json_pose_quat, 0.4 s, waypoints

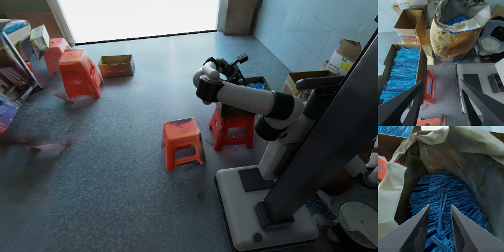R 204 -456 619, 73 22 -64, 28 -96 -1, 34. L 376 114 745, 1 -82 -58, -100 -2 1, 59. Camera -487 498 1375, 67 -8 -74, -12 -99 0
{"right": {"position": [0.204, -0.456, 0.619], "rotation": [0.064, -0.897, -0.125, -0.418], "gripper": 0.034}, "left": {"position": [0.376, 0.114, 0.745], "rotation": [0.326, 0.634, -0.621, 0.326], "gripper": 0.059}}

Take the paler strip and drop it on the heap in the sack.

{"right": {"position": [0.204, -0.456, 0.630], "rotation": [0.062, -0.897, -0.126, -0.419], "gripper": 0.040}, "left": {"gripper": 0.060}}
